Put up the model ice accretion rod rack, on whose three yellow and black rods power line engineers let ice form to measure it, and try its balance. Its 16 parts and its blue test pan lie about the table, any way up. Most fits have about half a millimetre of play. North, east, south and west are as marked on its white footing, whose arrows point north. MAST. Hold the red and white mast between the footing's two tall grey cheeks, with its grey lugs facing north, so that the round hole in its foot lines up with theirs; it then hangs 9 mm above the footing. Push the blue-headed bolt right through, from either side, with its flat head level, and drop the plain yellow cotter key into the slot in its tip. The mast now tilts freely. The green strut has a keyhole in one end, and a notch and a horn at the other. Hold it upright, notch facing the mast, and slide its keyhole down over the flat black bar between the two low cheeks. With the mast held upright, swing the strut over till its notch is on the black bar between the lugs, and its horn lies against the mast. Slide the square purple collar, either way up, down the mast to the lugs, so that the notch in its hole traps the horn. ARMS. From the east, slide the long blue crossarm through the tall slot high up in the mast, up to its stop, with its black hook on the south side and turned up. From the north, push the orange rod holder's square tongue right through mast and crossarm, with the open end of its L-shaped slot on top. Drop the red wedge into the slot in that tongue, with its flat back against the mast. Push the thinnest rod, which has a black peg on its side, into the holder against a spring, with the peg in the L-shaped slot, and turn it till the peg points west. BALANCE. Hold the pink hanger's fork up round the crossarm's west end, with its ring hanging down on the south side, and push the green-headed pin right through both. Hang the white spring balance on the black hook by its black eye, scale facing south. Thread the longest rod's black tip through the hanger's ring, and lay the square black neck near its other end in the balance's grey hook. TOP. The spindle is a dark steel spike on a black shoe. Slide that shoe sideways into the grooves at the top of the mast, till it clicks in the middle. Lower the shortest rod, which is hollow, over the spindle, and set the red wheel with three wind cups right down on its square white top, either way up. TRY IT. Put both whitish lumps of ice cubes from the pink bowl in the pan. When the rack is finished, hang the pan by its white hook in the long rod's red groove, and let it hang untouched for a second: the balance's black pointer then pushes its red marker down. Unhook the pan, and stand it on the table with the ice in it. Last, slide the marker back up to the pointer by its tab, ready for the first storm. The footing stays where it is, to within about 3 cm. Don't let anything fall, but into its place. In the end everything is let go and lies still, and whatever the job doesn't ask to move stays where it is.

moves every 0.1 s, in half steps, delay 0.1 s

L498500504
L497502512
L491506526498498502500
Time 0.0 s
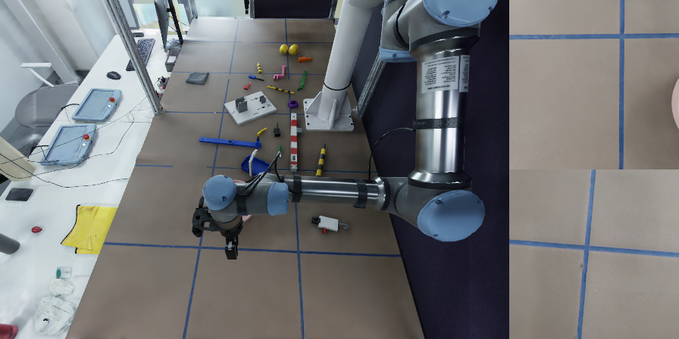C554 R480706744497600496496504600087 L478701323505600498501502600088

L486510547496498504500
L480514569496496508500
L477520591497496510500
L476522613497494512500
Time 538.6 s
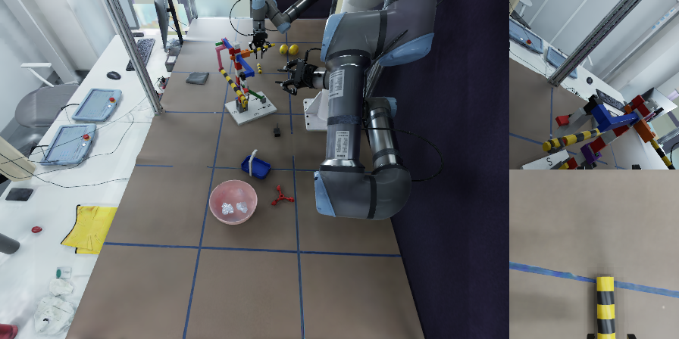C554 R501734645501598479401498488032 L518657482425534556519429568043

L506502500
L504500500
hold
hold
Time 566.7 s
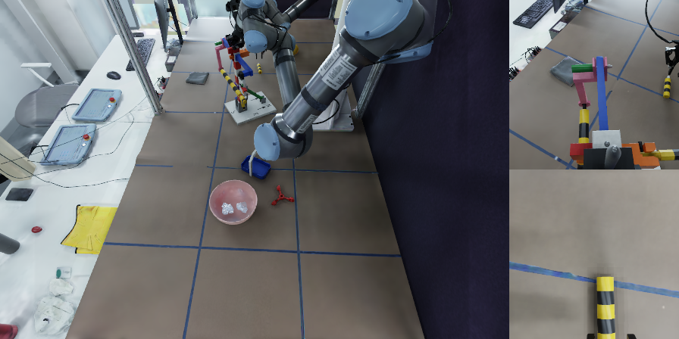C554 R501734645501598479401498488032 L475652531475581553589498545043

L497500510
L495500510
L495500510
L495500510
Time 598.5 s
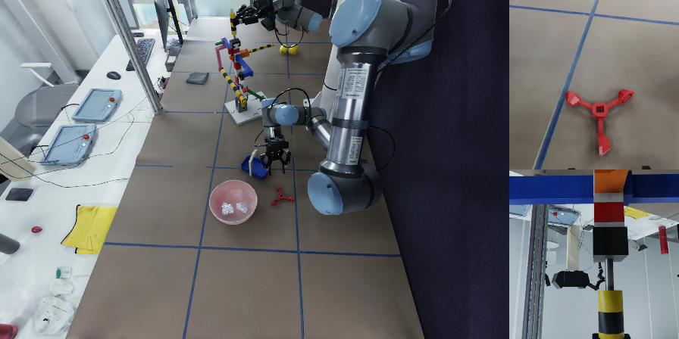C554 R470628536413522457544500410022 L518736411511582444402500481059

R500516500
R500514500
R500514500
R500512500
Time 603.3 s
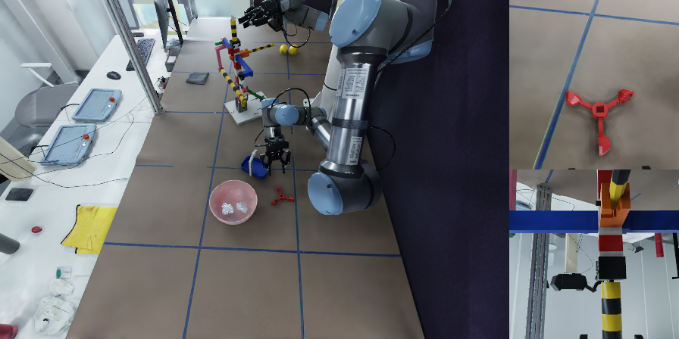C554 R480632542414522455546500411044 L518736411511582444402500481059

R516498539500488500500
R512498543500486500500
R511496548500484500500
R511496550500484500500
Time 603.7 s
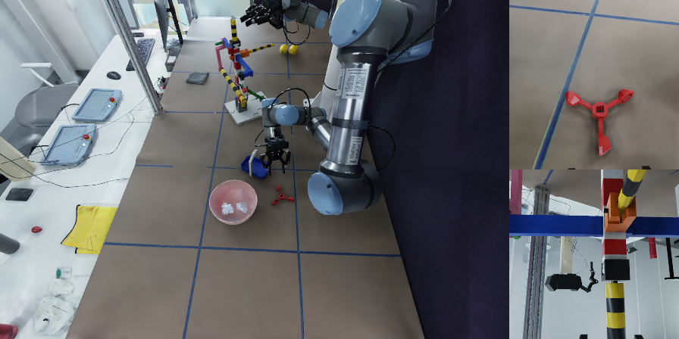C554 R482632546416522451551500414044 L518736411511582444402500481059

R510496542500486500500
R508496542500486502500
R506498542500484502500
R504498544498484502500
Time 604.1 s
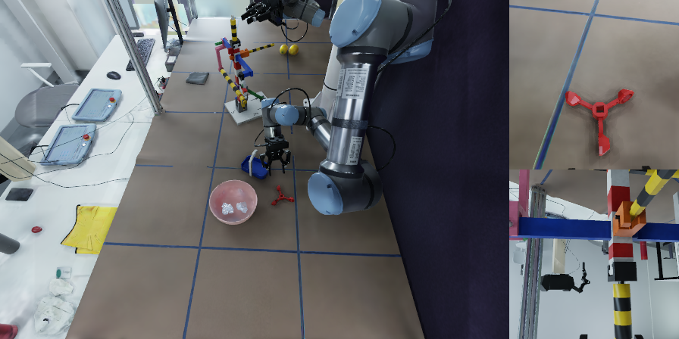C554 R483632552419522446556500417044 L518736411511582444402500481059

R505498548498482500500
R505498550498482500500
R505500550500482500500
R504500546500482500500
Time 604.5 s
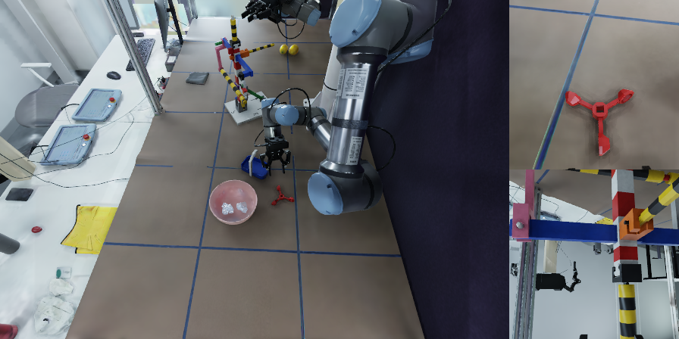C554 R483632557423522440562500421044 L518736411511582444402500481059

R504500546500482500500
R505500548500482500500
R503502548500482500500
R503502550500482500500
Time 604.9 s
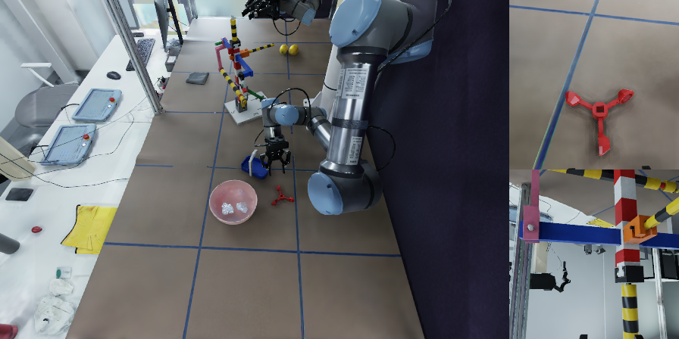C554 R484632562428522434568500426044 L518736411511582444402500481059

R503502550500482500500
R503502552500482500500
R503502548500482500500
R502502546500484500500
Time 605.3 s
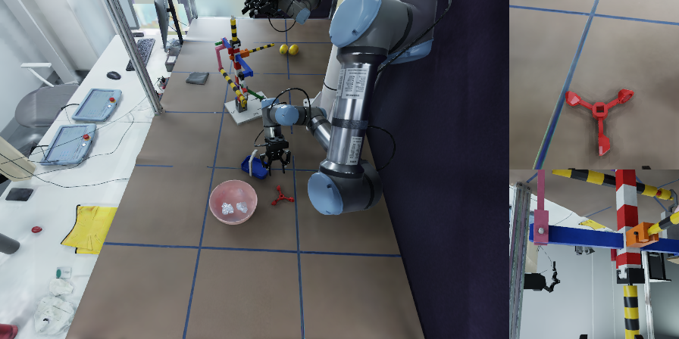C554 R485632568433522429573500432044 L518736411511582444402500481059

R502502544500484500500
R502502540500486500500
R502502538500486500500
R502502536500488500500
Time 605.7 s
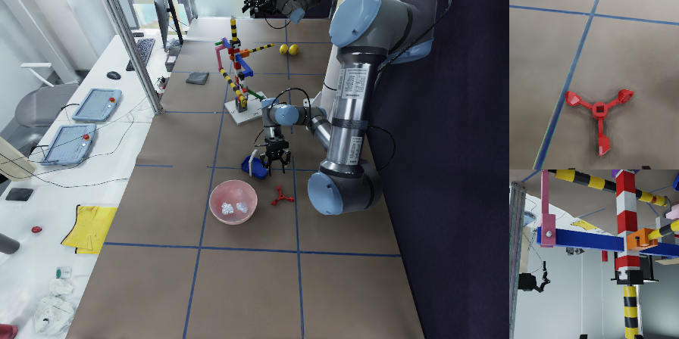C554 R485633573438522424577500437044 L518736411511582444402500481059

R502502534500488500500
R502502530500490500500
R501502528500490500500
R501502524500492500500
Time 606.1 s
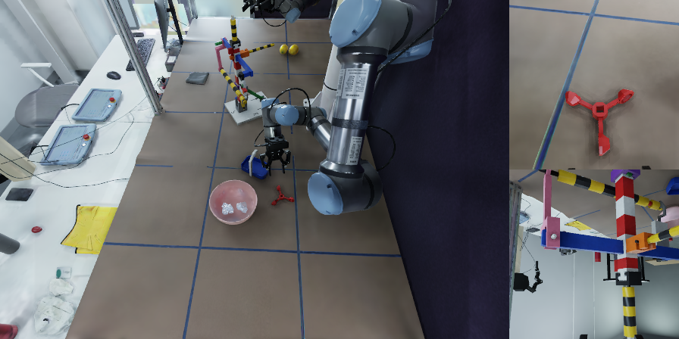C554 R485633577442522421581499441044 L518736411511582444402500481059

R501502522500492500500
R501502520500494500500
R501500518500494500500
R501500518
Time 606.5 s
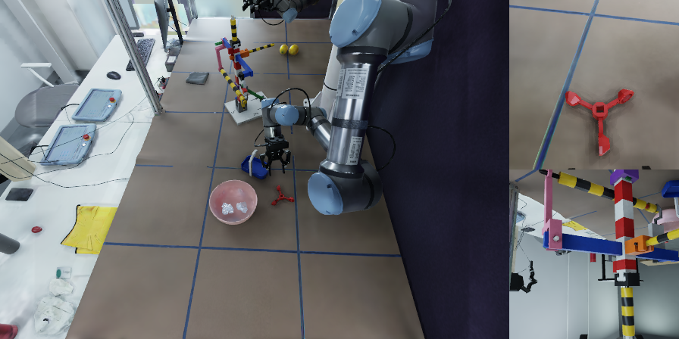C554 R486633579445522419583499444044 L518736411511582444402500481059

R501500516500496500500
R501500514500496500500
R501500514
R501500512500496500500
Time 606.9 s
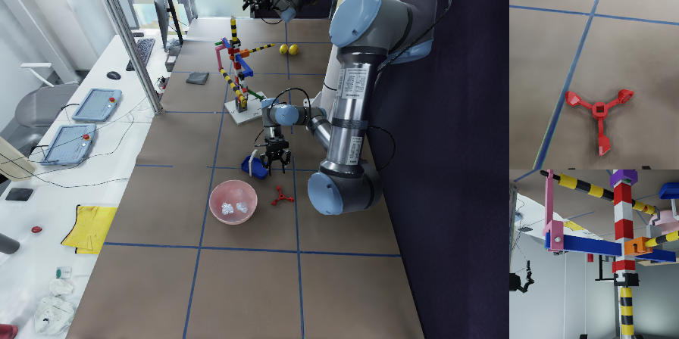C554 R486633581447522418584499445044 L518736411511582444402500481059

R499500512
R499500510
R499500510500496500500
R501500510
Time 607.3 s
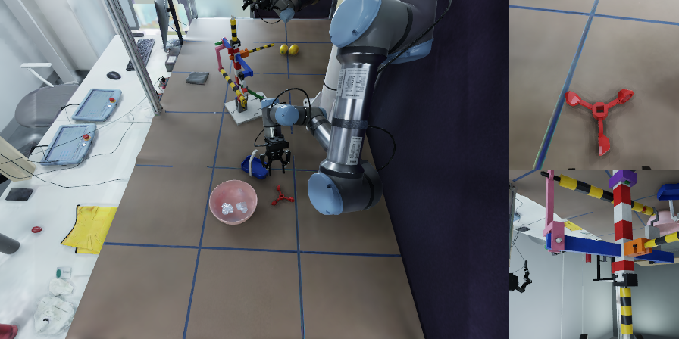C554 R486633582448522417584499446044 L518736411511582444402500481059

R501500510
R501500510500496500500
R501500510
R499500510
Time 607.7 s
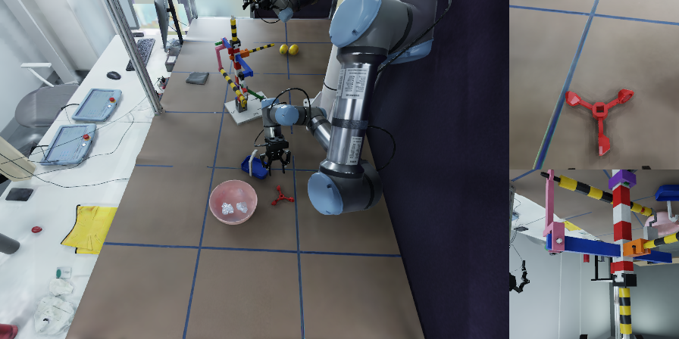C554 R486633583449522417585499448044 L518736411511582444402500481059

R499500510
R498500508
R498500506
R500500504
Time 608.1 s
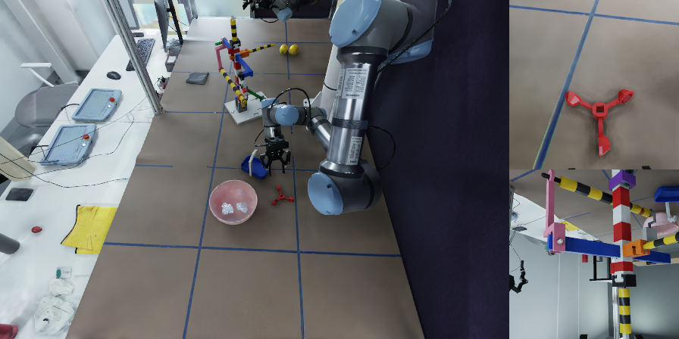C554 R486634584450522416586499449044 L518736411511582444402500481059

hold
hold
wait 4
L500510494500500500486
L501518488500500500486
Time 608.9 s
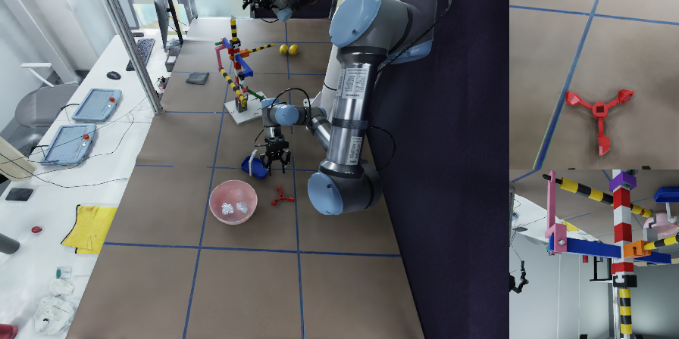C554 R486634584450522416586499448044 L518736411511582444402500481059

L503528482500500500486
L505534476
L505536476
L505536476
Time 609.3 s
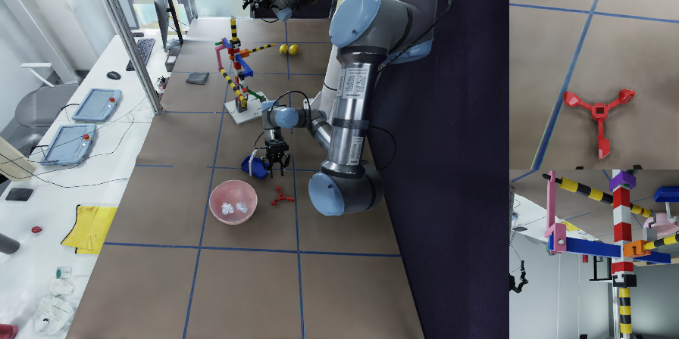C554 R486634584450522416586499448044 L518739410511582444402500481045

L505532478
L505530480
L505526482
L503524484
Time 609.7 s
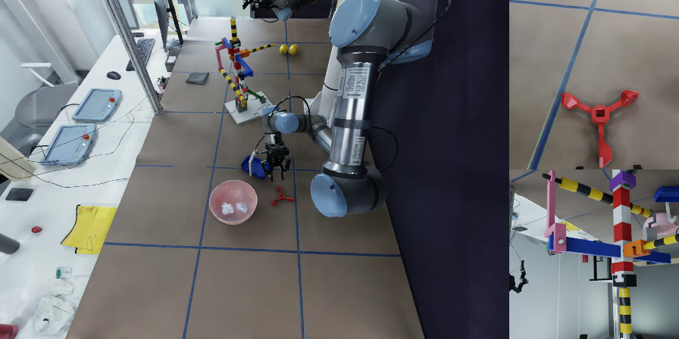C554 R486633584450522416586499448044 L519743407511582444402500481045

L503522484
L503520486498498500500
L503518486
L503518488
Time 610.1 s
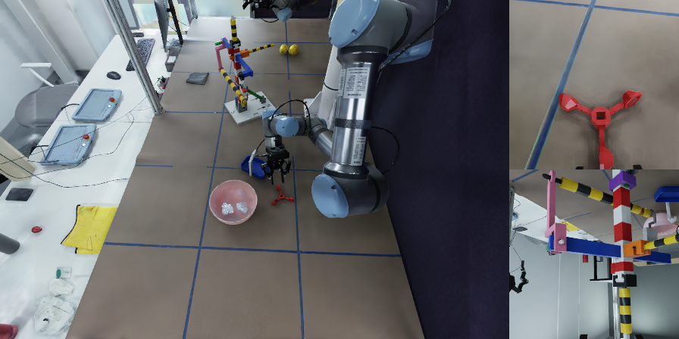C554 R486634584450522416586499448044 L519745405511582444402500481045

L501516490
L501514490
L502512492
L502510492
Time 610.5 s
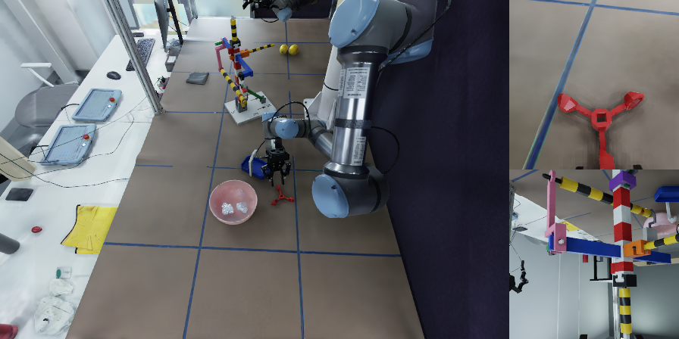C554 R486633584450522416586499448044 L519747404511582444402500481045

L502510494
L502510494
L502508494
L502508494
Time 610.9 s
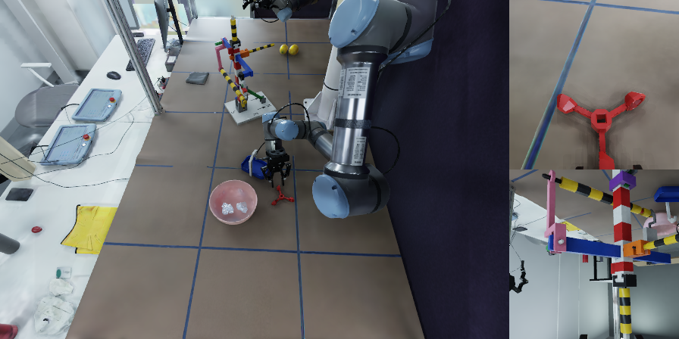C554 R486634584450522416586499448044 L519748403511582444402500480045

L502508494
L502508494
L502508494
L502508494
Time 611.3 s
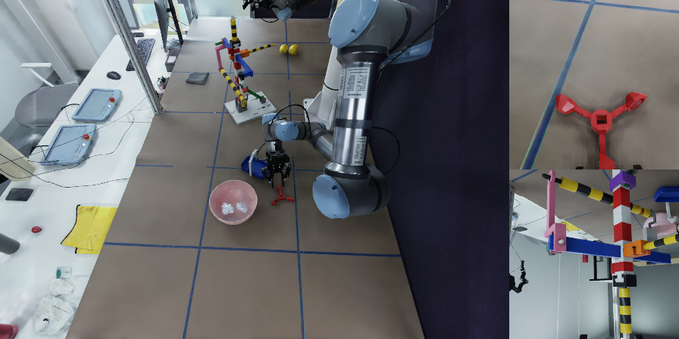C554 R486634584450522416586499448044 L519749403511582444402500480045

L502508494
L502508494
L502508494
L502508496
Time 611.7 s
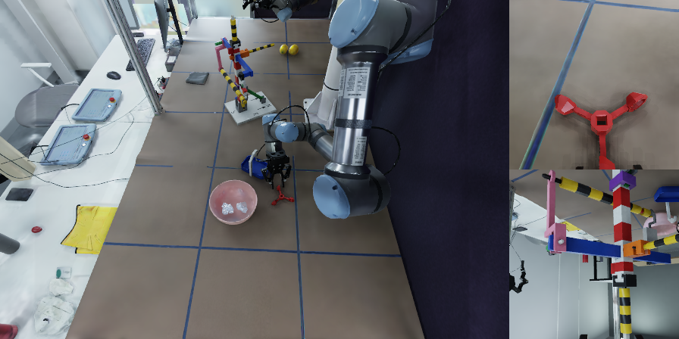C554 R486634584450522416586499448044 L520750402511582444402500480045

L502506496
L502504498
hold
hold
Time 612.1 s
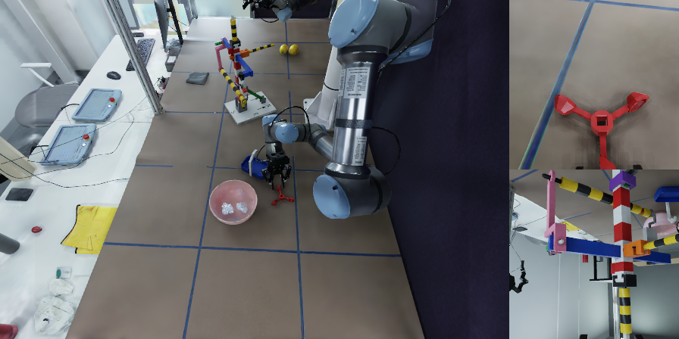C554 R486634584450522416586499448044 L520750402511582444402500480045

hold
L500500498500500498460
L500500498500500498460
L500500498500500498460
hold
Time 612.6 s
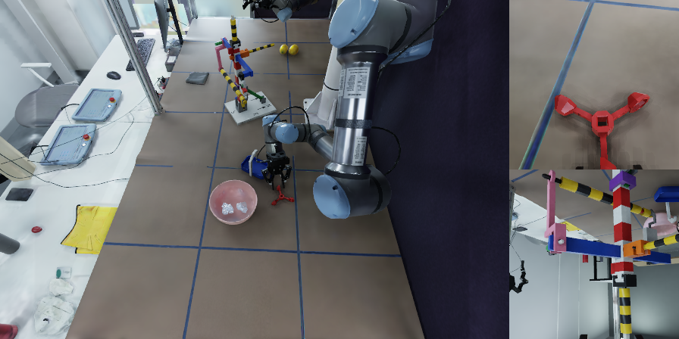C554 R486634584450522416586499448044 L520751402511582444402500481038

L498500500500500500469
L498500502500500500485
L498500502500500500486
L500500502500500500486
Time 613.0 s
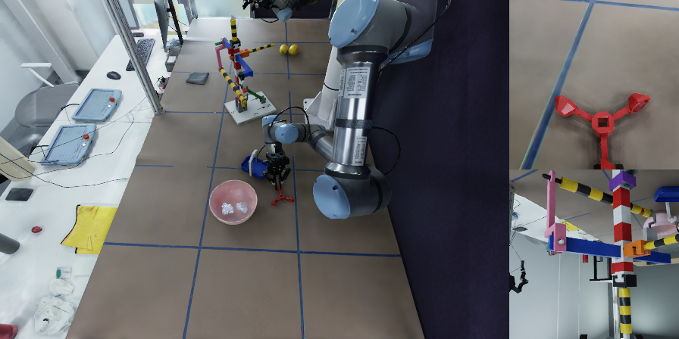C554 R486634584450522416586499448044 L520751402512582444402501480014

L500500500500500500486
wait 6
L500484500
L500470500
L500432500
L500400500
L500372500
L500352500
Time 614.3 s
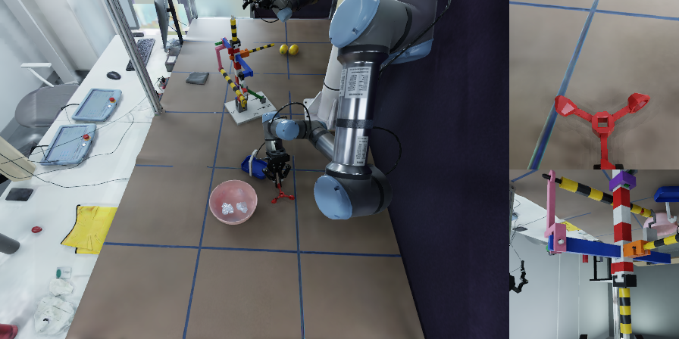C554 R486634584450522416586499448044 L520744402512582444402501481014

L500344500
L500340500
L500364500
L502386500
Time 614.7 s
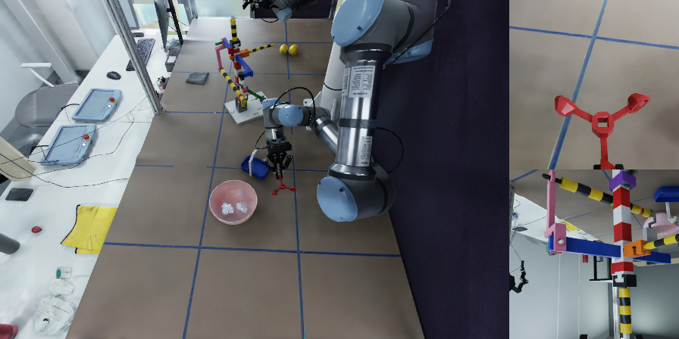C554 R486634584450522416586499448044 L520726402512582444402501481014

L502424500
L500452502
L500474502
L500486502
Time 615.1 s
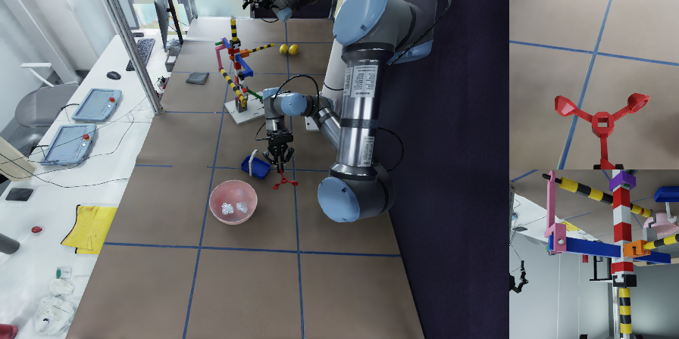C554 R486634584450522416586499448044 L520716401512582444402501480014

L500492502
L500496502
hold
hold
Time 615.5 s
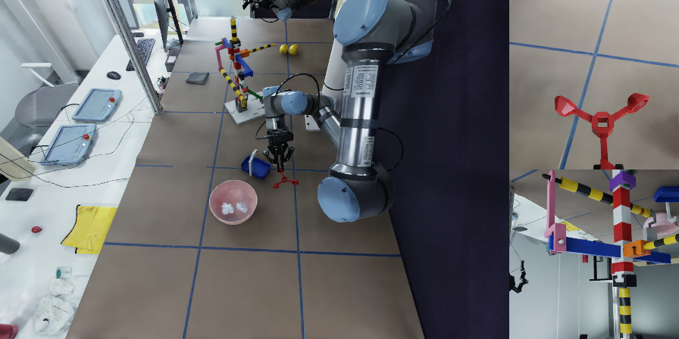C554 R486634584450522416586499448044 L520714402512582444402501480014

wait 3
L496500502502502500490
L491498515508504500490
L480492531516510499490
L465484554528516497490
L450472577538526496490
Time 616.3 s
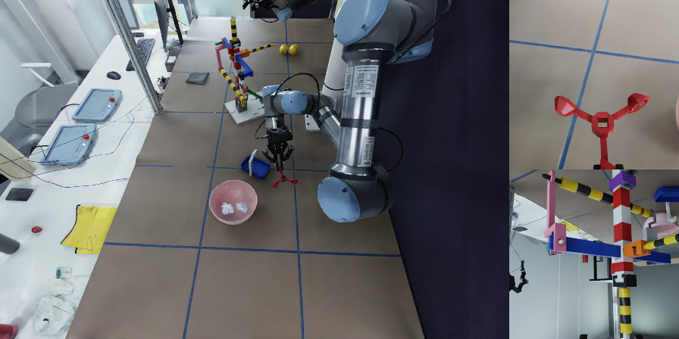C554 R486634584450522416586499448044 L519714403511583446402501482014

L435456600548536497490
L422438620558546499490
L409416637564558503490
L402390651569568508490
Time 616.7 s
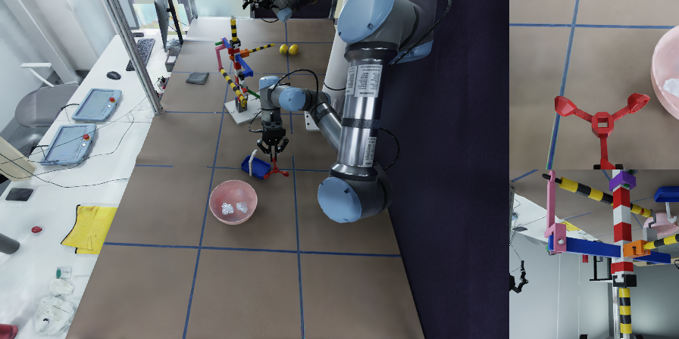C554 R486634584450522416586499448044 L512710414506592461400505496014

L396364660571580514490
L396334664573590522490
L400306663572602532490
L426342624554580527490
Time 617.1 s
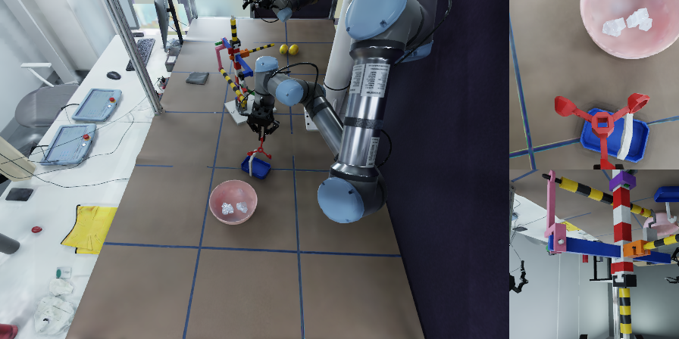C554 R486634584450522416586499448044 L500695433494599490404497527014

L436324620550586535490
L448304613546592544490
L456274616545604556490
L471316590535584548490
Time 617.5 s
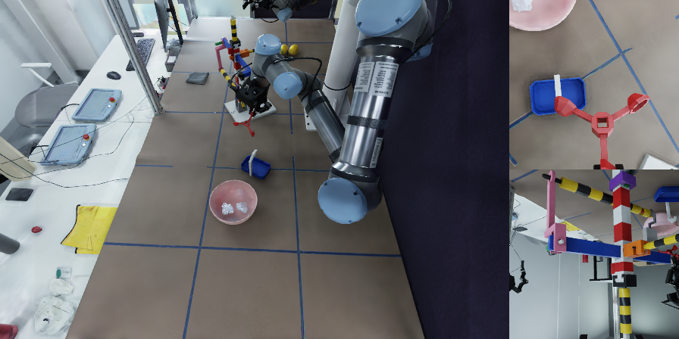C554 R486634584450522416586499448044 L491673448482597518422475557014

L484300585531590556490
L500290576527594565490
L518272573524602577490
L536262566520608585490
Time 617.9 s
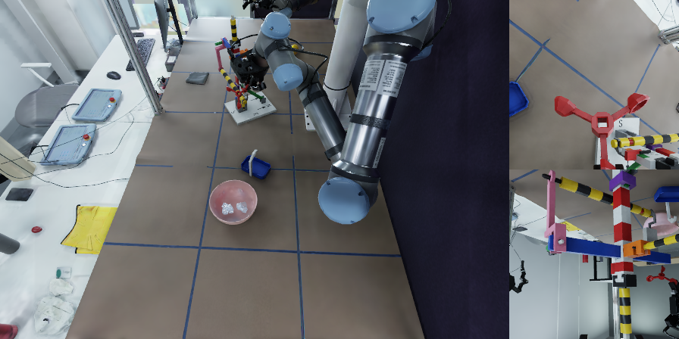C554 R486634584450522416586499448044 L488649460471587541457450575014

L553268555515608591490
L566282545509602594490
L576304532503594592490
L581330524501584586490
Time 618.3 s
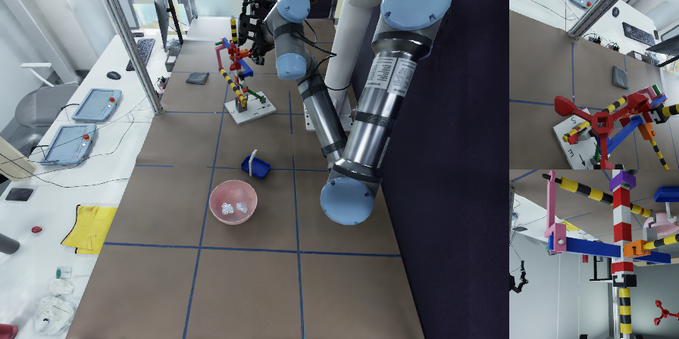C554 R486634584450522416586499448044 L493621467465571561513439578014

L579358516498574578490
L573386510496562568490
L562412505495550556490
L546440504496536540490
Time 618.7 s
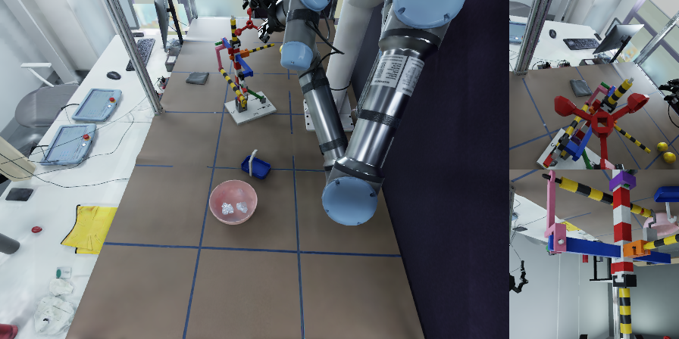C554 R486634584450522416586499448044 L502603469465559572555451567014

L530462500497522526490
L518478501499512514490
L510490499498506508490
L504494500
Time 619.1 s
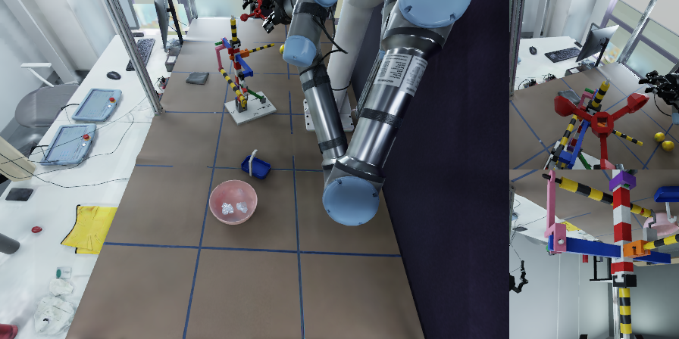C554 R486634584450522416586499448044 L506597469466556576569460561014

hold
hold
hold
hold
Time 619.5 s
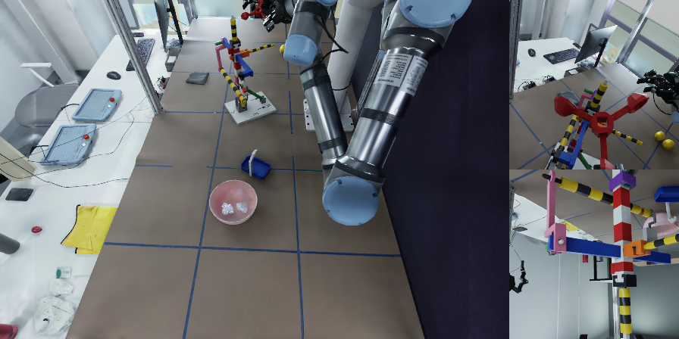C554 R486634584450522416586499448044 L507596469466556576570461560014

hold
L492504506
L469512524496502502490
L439522549490506505490
L402538585480510507490
L376552621473514511490
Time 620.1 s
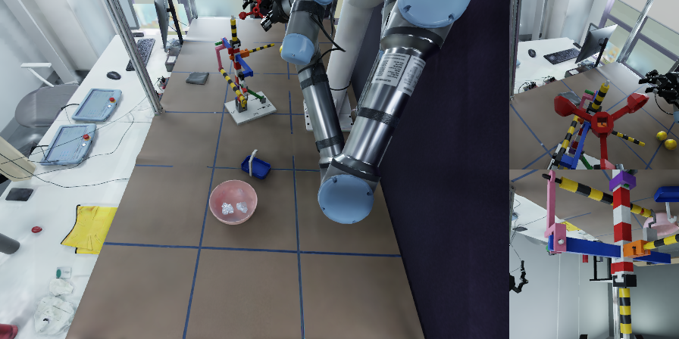C554 R486634584450522416586499448044 L504597472466557575571463560014

L362566655465518514490
L364576685457524514490
L377580707453528515490
L401580715449532515490
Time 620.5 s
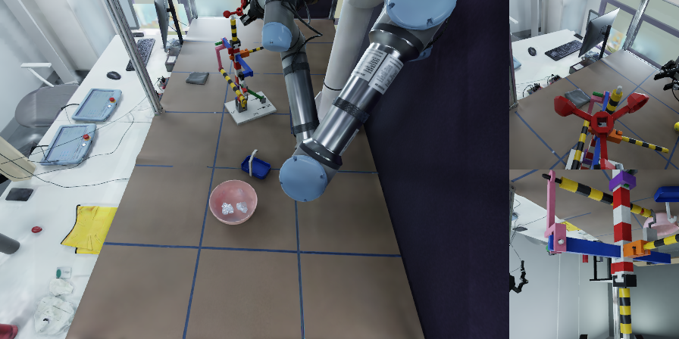C554 R486634584450522416586499448044 L488604488468564569577475559014

L429576712449536513490
L458566694452536511490
L481552665458532508490
L495538624468526506490
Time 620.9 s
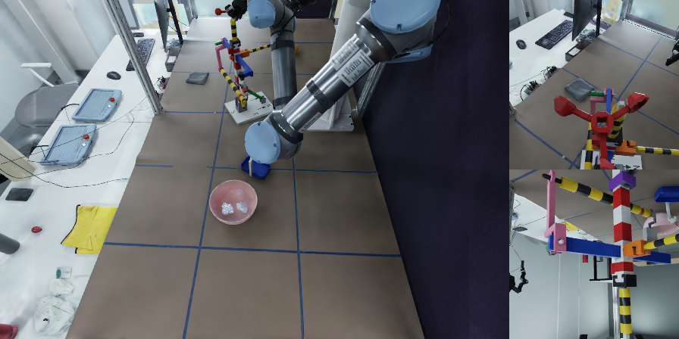C554 R486634584450522416586499448044 L477613513473576559585491552014

L500524582478516503490
L503516548488510503490
L501510524494504500490
L503506512
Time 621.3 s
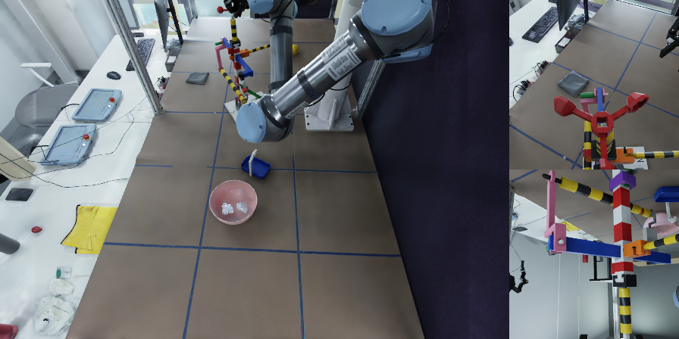C554 R486634584450522416586499448044 L477616525476581553589498545014

L500504506
L500504504
L500502504
hold
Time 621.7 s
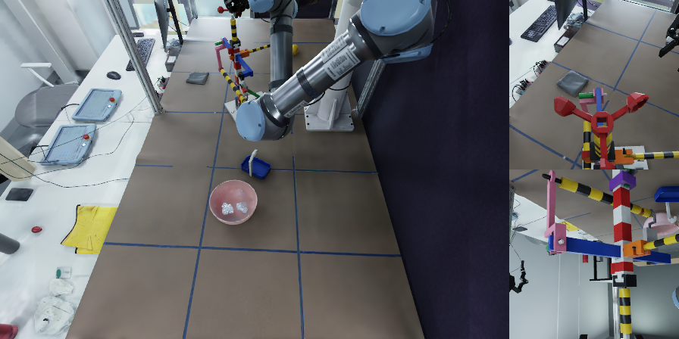C554 R486634584450522416586499448044 L477617526476582552590498544014

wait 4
L500502498
L500504498500502500490
L500506498
L500506498
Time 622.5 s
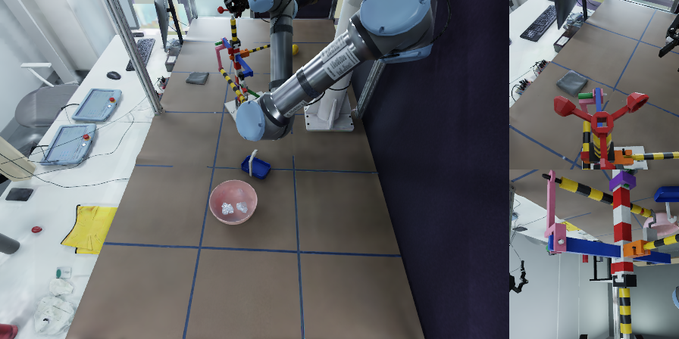C554 R486634584450522416586499448044 L477617526476582552590498544014

L500508498
L500510498500504500490
L500510500
L500510500
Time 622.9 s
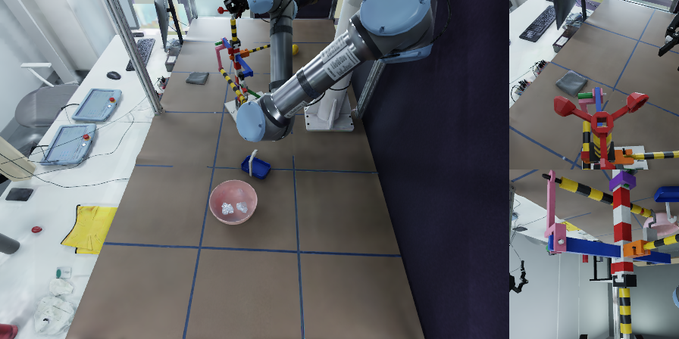C554 R486634584450522416586499448044 L477617526476582552590498544014

L500510500
L500510500
L500510498
L500512498
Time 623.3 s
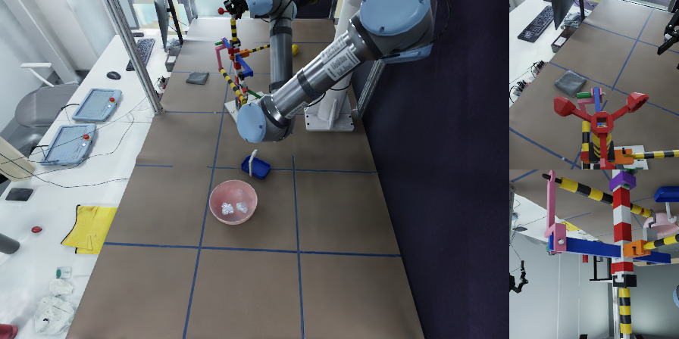C554 R486634584450522416586499448044 L477618526477582553590498543014

L500512498
L500512498
L500510500
L500510500
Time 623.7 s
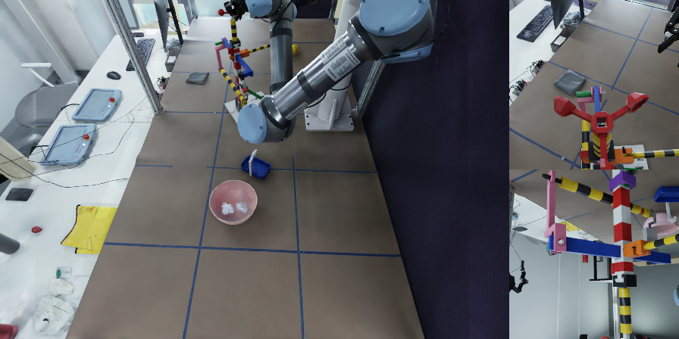C554 R486634584450522416586499448044 L477620526477582553590498543014

L500510500
L500510500
L500510498
L500510498
